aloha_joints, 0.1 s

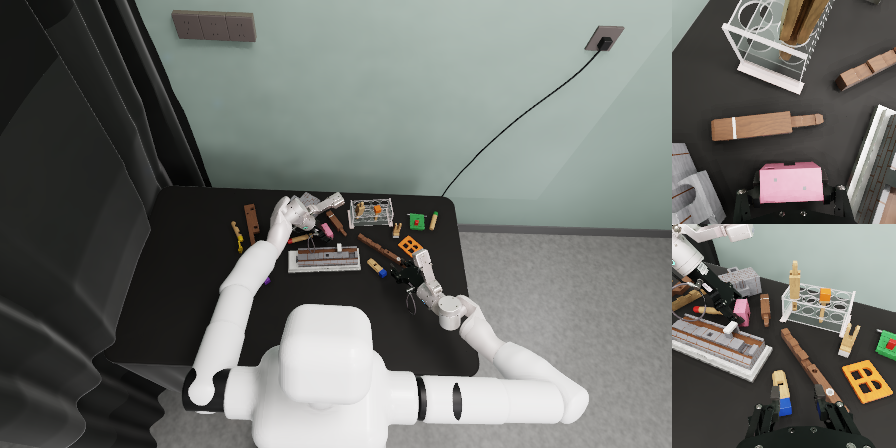R joints 16 83 -49 -118 68 0 -7, 450 -230 142, 78 45 -43, 50 -86 0, 35. L joints -69 0 68 -21 -19 32 -47, 631 21 30, 26 -42 -87, -85 -52 0, 56. Camera -137 -11 1309, 53 0 -85, 3 -100 3
[-1.207, -0.002, 1.179, -0.359, -0.336, 0.557, -0.822, 0.79, 0.284, 1.442, -0.856, -2.068, 1.189, 0.001, -0.128, 0.50]

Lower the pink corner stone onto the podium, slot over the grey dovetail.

[-1.206, 0.032, 1.175, -0.436, -0.339, 0.604, -0.818, 0.21, 0.284, 1.442, -0.856, -2.068, 1.189, 0.001, -0.128, 0.51]
